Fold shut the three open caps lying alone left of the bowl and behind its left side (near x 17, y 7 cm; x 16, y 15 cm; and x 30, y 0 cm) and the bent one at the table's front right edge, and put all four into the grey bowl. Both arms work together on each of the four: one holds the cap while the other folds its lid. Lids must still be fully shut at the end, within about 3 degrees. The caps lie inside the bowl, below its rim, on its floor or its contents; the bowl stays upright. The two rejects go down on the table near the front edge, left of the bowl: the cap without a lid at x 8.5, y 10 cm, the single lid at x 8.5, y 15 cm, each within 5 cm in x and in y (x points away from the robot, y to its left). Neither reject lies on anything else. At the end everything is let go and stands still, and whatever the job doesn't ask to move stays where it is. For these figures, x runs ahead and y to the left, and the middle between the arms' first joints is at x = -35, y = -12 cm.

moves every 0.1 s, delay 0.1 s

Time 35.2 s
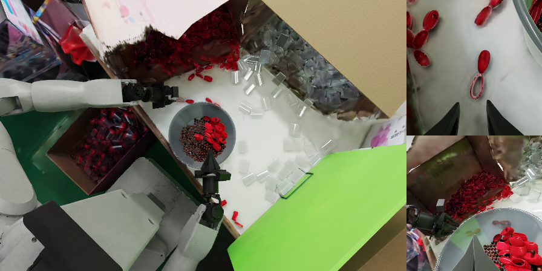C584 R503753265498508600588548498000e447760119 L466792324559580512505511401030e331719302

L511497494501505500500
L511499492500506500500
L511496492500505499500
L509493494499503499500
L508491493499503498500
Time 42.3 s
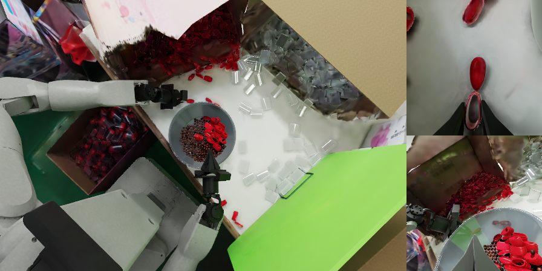C584 R503753265498508600588548498000e447761120 L473802323557582506496511401019e340724303

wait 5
R499497506499500499500 L498490500
R499494513 L496480500
R499490521498501499500 L498468499500498497490
R500488524498502499500 L500461503501496495490
R499489519498501499500 L499471501500496496490
R499489519499501499500 L500473496500497496490
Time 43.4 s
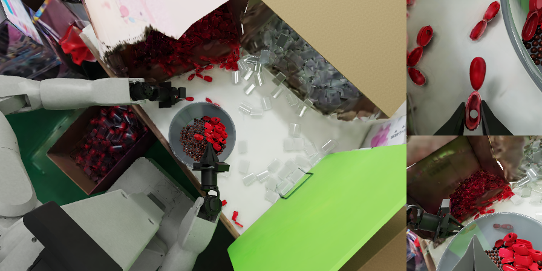C584 R502750273499512599588547495000e448763126 L473790323561579508500510401019e336721304

R500490521498502498500 L502469495500496495490
R499487525498502498500 L504464493499496494490
R498489518 L503474497500498496490e494488505
R501494508 L504476496500499495490e495488506
R503500500 L507471493500499493490
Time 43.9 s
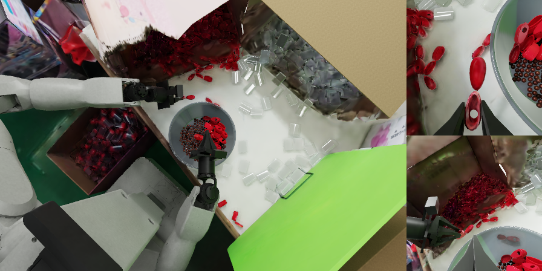C584 R501745282501514599589545493000e449765136 L475777319566575510507508401018e332717304

R502503499 L512459494501499490490
R501502499 L508473493500500494490
R501502499 L509481489499502494490
R501502499 L514479485499503492490
L518472482499504489490
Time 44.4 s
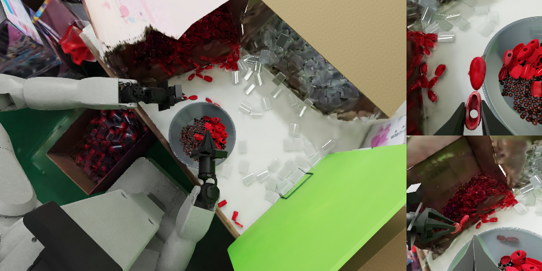C584 R501745282501514599589545493000e449765137 L479764316574566510508507401018e331715305

L513479487499503492490
L516486485498504492490
L521489478497506491490
L524488476497506489490
L515493484498504493490
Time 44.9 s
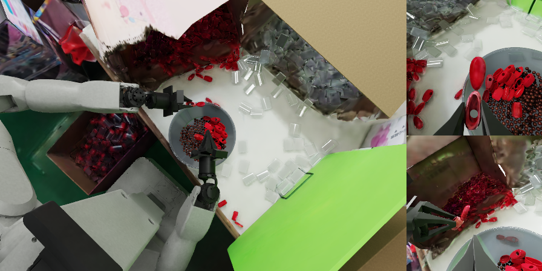C584 R501745282501514599589545492000e449765137 L487755307584554502501503400018e333718304

L512499489498502495490
L512502490498502495490
L512504488497502496490
L511504486497502496490
Re505500498 L509502491498502496490
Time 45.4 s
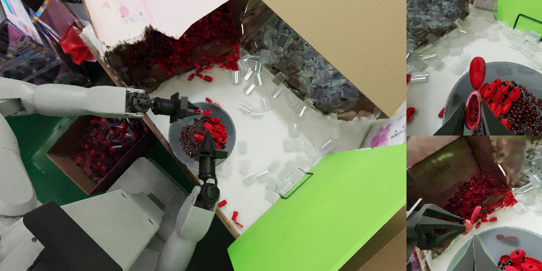C584 R501745282501514599589545492000e449765136 L493755300589546496496499400018e337723302

Re506500497 L507501494499501497490
L506501495499501498490
R498499501 L506501494
R499499501 L506502495499501498490
L506501495499501497490
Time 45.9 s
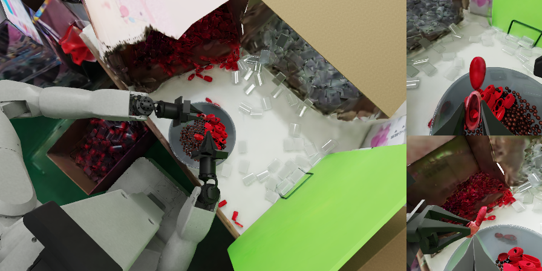C584 R502746282502515599589545492000e451765135 L496756296590543493494496400018e339726301

L504500497
hold
hold
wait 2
R500500512
R500500523
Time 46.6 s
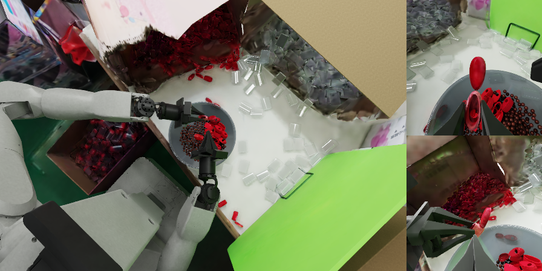C584 R501746282502515599589545492000e451765137 L498756295591541492493496400018e339727301

R501499532
R502497534
R507501529
R511504522
R518510509
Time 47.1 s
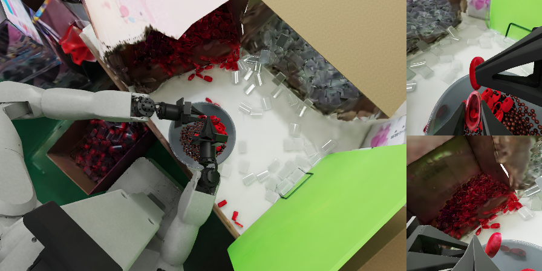C584 R502747296501515599589545492000e454767148 L498756295591541492493496400018e339727301

R523513498
R519521493
R511529494
R495530498
R485528500
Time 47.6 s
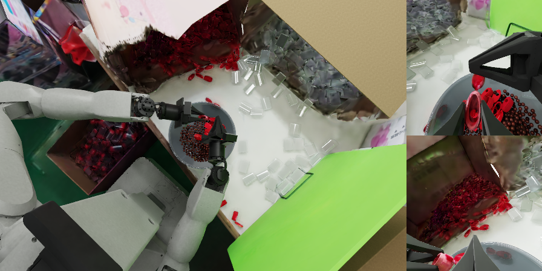C584 R510755296502514599589544492000e458767148 L498756295591541492493496400018e339727301

R476518502
R474511503
R479500504
R485492503
R491489502
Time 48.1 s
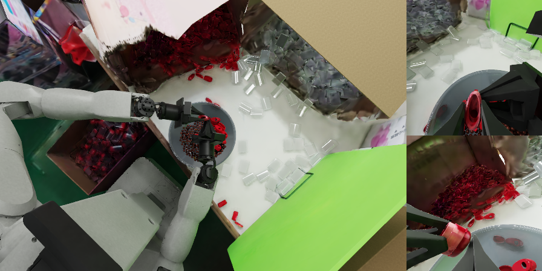C584 R501763297502516599589545491000e453767146 L498756295591541492493496400018e339727301

R490488503
R490490503
R490491503
R493498501502497501500
R497506499502497501500
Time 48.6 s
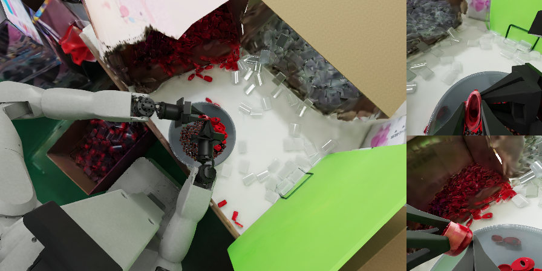C584 R501762297505518598589544488000e452767146 L498756296591540492493496400018e339727301

R500509492502498501500
R502510486
R503508487e505499486
R504506487e505499486
R505504486
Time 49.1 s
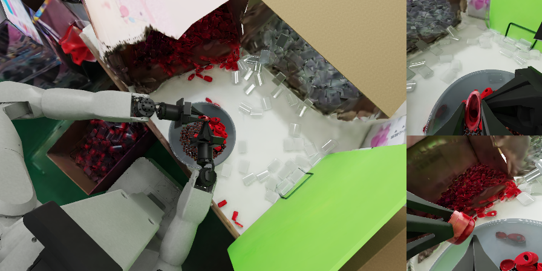C584 R499764294501515599588546492000e452766143 L498756295591541492493496400018e339727301

R504501487
R504503488
R504503489
R505502490
R504502490
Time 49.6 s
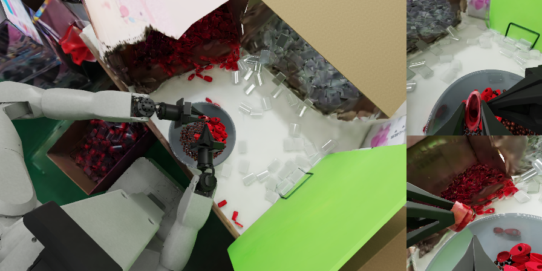C584 R499763290501515599589546492000e452766138 L498756295591541492493496400018e339727301

R504503491
R504503494
R504503497
R503503498
R504503498
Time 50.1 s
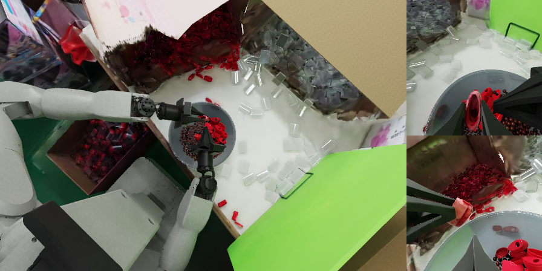C584 R500763288501515599589546492000e452765136 L498756295591541492493496400018e339727301

R503502498
R502502498
hold
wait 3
R500496491 L499506499504505505490
R500492482 L497512498508510509490
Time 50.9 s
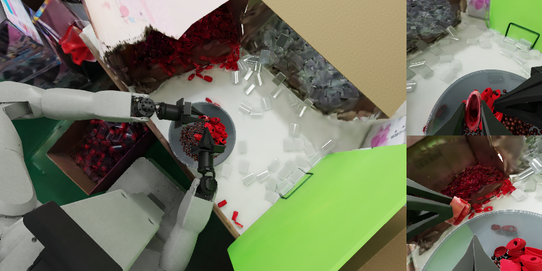C584 R500763287502515599589545492000e452765135 L497757295590542491492496400018e340727301

R500488472 L498512501510510510490
R498487467 L499507505510509508490
R497489471 L500505505507507506490
R497489471 L499506503507507506490
R497487469 L498509502507508507490
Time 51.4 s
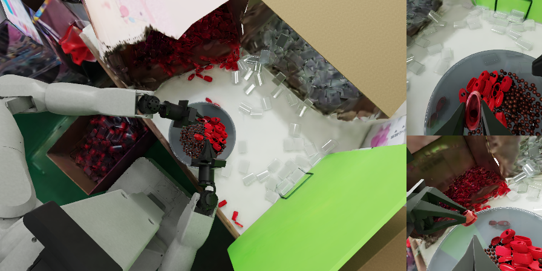C584 R501757274503515599589545491000e450762124 L496763293581556483475507403018e344724306

R498487467 L498508501507508507490
R497493480 L499508504509509508490
R497499494 L499510503510511510490
R498500501 L499510503511511510490
L501508504511512509490
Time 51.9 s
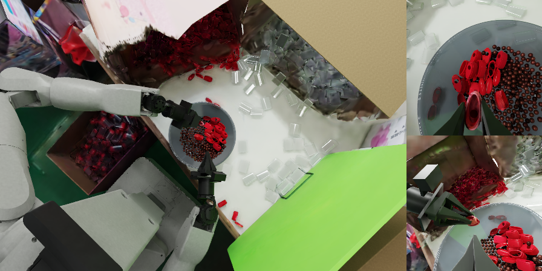C584 R501753264503515599589545491000e448759115 L494770292567571479457515411018e349720311

L500508503511512509490
L501508504511512510490
L501507503510512510490
L503507503510512509490
L503506504511512509490
